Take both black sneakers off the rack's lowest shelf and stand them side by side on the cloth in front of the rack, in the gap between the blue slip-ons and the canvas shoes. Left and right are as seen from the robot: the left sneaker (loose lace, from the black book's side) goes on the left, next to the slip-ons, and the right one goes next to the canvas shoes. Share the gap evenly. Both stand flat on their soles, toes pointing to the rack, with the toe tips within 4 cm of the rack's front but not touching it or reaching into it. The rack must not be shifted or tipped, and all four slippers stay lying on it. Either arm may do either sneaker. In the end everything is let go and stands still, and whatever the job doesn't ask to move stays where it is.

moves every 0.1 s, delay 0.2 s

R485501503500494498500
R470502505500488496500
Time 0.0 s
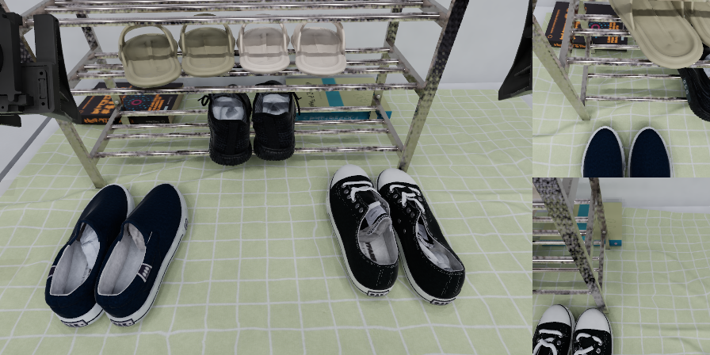C545 R580550337499563578600499502074 L430555331499568574600498504073

R465503507500486495500
R463505508500485494494
R462508510499485493494
R465509509498486493500
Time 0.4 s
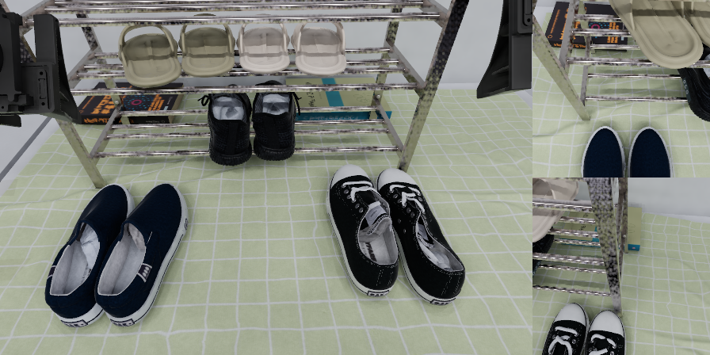C545 R570548338490561578599497515069 L430555331499568574600498504073

R464509510499485493500
R463508511499484492500
R465508510499485493500
R463509509499485492493
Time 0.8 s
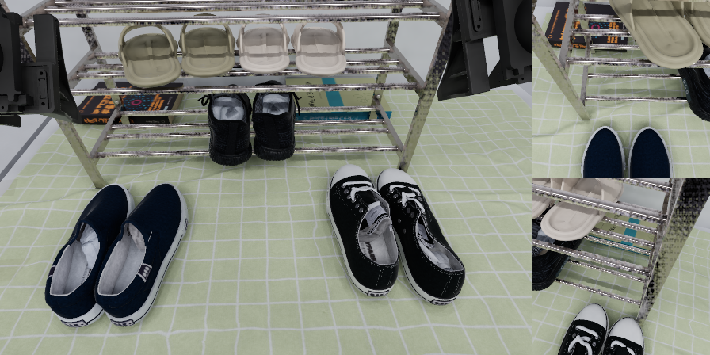C545 R557549340480562576594492532068 L430555331499568574600498504073

R460510509499484492493
R462509509500484493500
R462510510500484493500
R460510509499483493500
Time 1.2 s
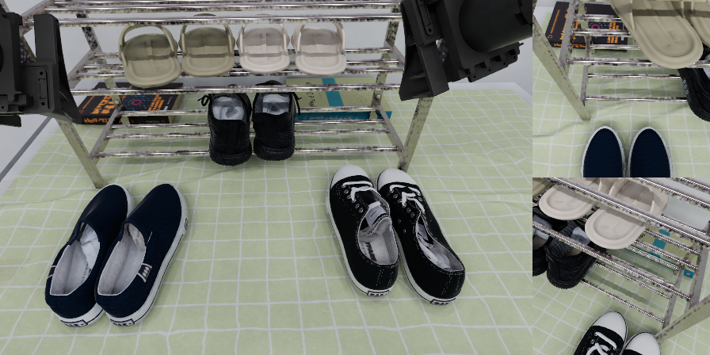C545 R545550342471563572587486547061 L430555331499568574600498504073

R461509508499484493500
R459511507499482493493
R457512506498481493493
R459512505498482493500
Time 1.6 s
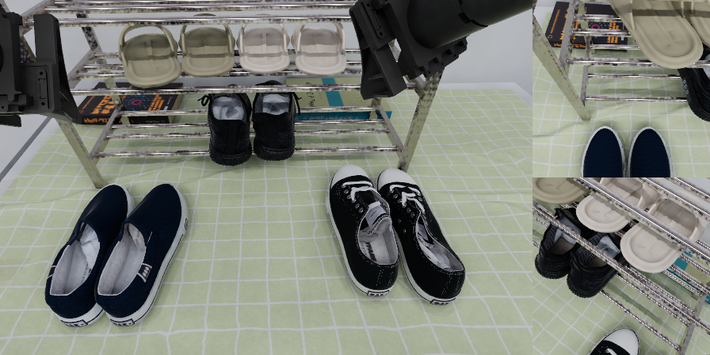C545 R535551345465563569579481558058 L430555331499568574600498504073

R457514504498481493500
R456514504498481492500
R459513504498482493500
R457515505498481493494
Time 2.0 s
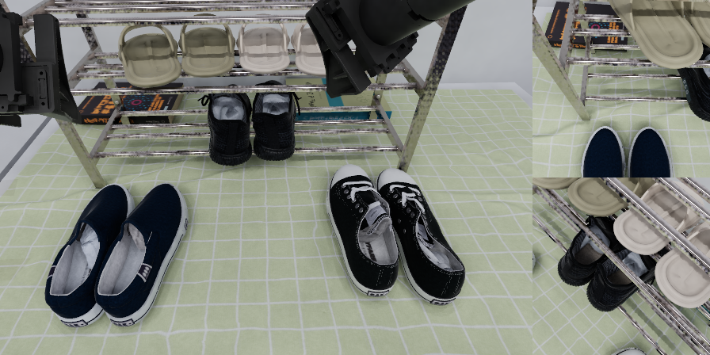C545 R521551348457566562565475572054 L430555331499568574600498504073

R456515505498480493494
R458515505498482493500
R459520505498484494500
R463523507498486495500
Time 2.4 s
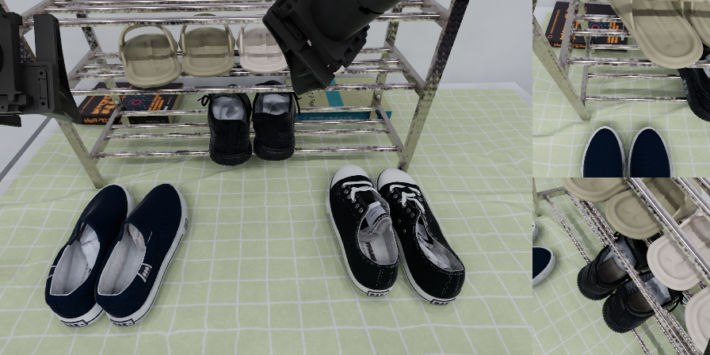C545 R508552351451568554550472582048 L430555331499568574600498504073

R467525507498488495500
R477523503497491496500
R482523503497494497500
R485522503497496498500
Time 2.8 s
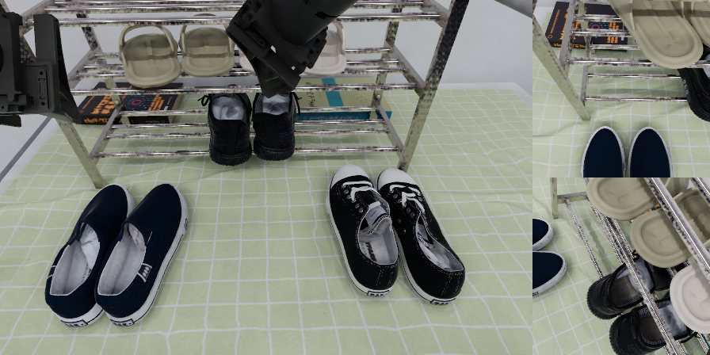C545 R499555354448570549541470586048 L430555331499568574600498504073

R485523504497497498500
R484524503497497498500
R485523503497497498500
R486521502498497498500
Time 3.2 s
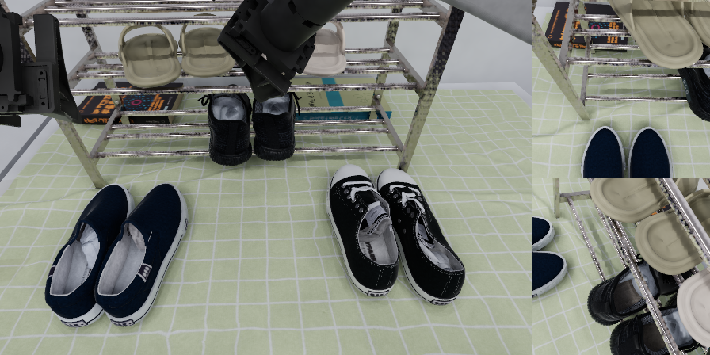C545 R497558355447570548539470587048 L430555331499568574600498504073

R487520503498497499500
R487520502498498498500
R488522501497498498500
R489521500496498498500
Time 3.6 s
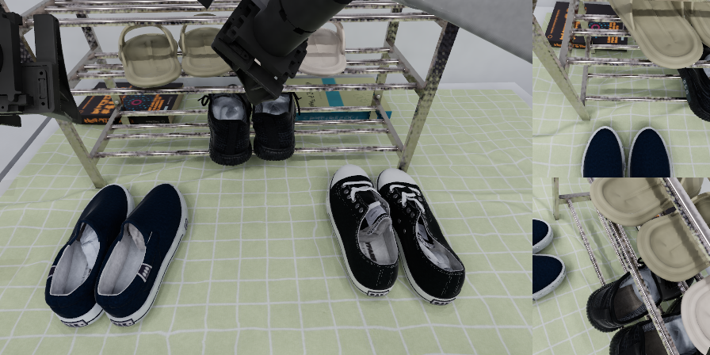C545 R495559357447569549539469587048 L430555331499567574600498504073

R492519499497498498500
R493516499497498498500
R494516498497498498500
R494516498497498498500
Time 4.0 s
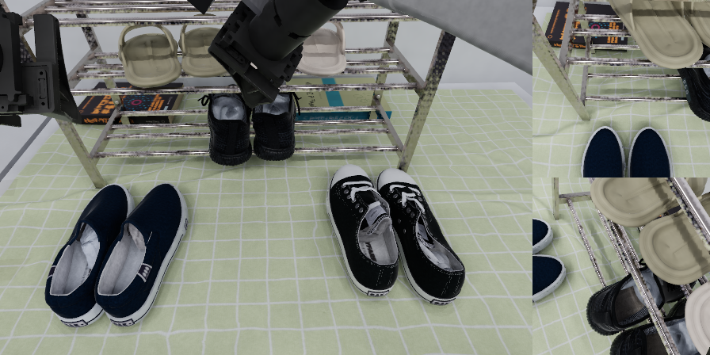C545 R494561357447569548539469587048 L430555331499567574600498504073

R494517498497498498500
R494515498497498498500
R495512497497498498500
R497507498
hold
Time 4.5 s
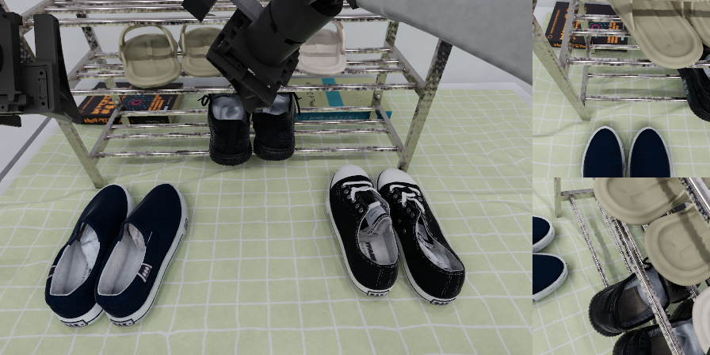C545 R493564357447571547538470588048 L430555331499567574600498504073

R500495500
R501495500
R501497500
R501497500
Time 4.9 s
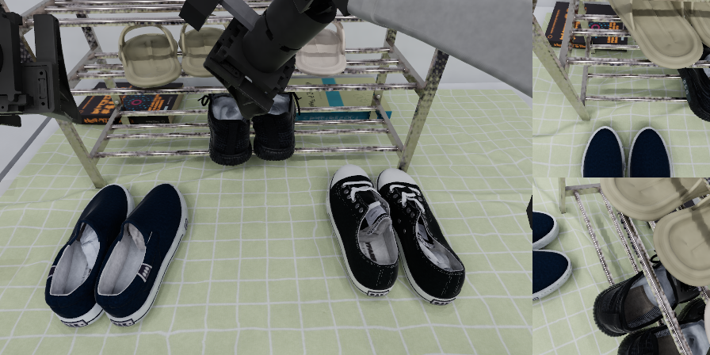C545 R492565357447572545536471589048 L430555331499567574600498504073

R501497500
hold
hold
hold
